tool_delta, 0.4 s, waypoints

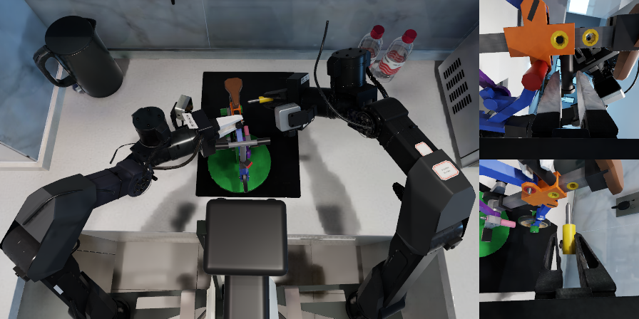R 60 608 347, -82 46 34, -13 -74 66, 12. L -14 620 297, 92 8 38, 2 -99 16, 12. Camera 929, -1 95 32, 100 1 0

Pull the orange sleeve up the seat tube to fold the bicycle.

R500500500500500500488 L501529495491501506488
